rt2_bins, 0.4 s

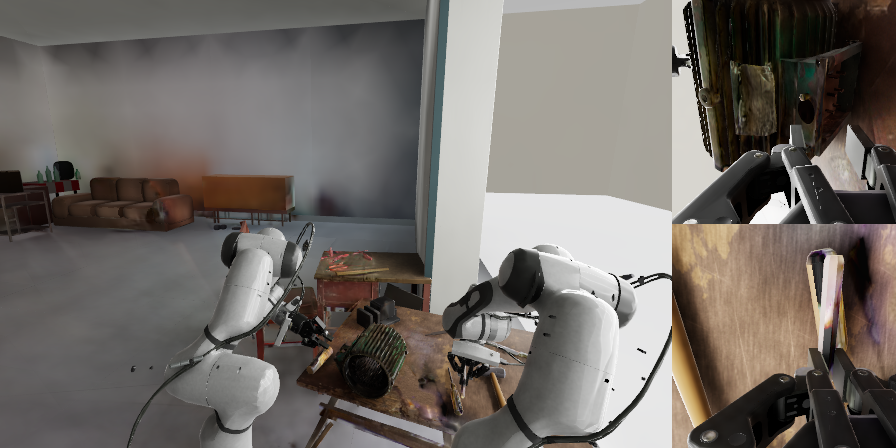R 599 -164 85, 2 9 -100, -4 100 9, 13. L 570 322 118, 10 -90 -42, 2 42 -91, 37. Camera -499 -203 840, 89 41 -22, 42 -91 0

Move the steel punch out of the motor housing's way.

0 129 91 129 128 128 130 254 128 128 128 128 128 128 147
